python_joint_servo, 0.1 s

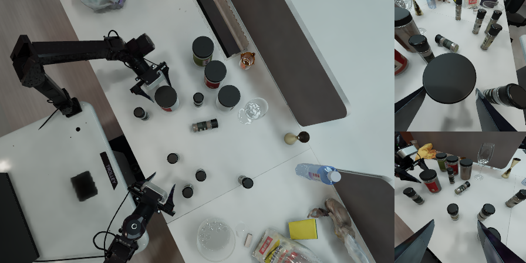R joints 35 52 39 -15 1 -3, 267 -128 194, 70 49 -51, 57 -82 0, 66. L joints 0 103 70 -36 54 65, 383 183 100, 22 -79 -57, -96 -28 2, 85. Camera 417 -87 948, 4 8 -100, 91 -42 0
right.servo_j([0.602, 0.900, 0.683, -0.267, 0.025, -0.051])
right.gripper.move(0.066)
left.servo_j([0.006, 1.795, 1.214, -0.624, 0.938, 1.128])
left.gripper.move(0.085)

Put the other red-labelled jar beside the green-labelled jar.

left.servo_j([-0.057, 1.828, 1.183, -0.475, 0.891, 1.019])
left.gripper.move(0.086)
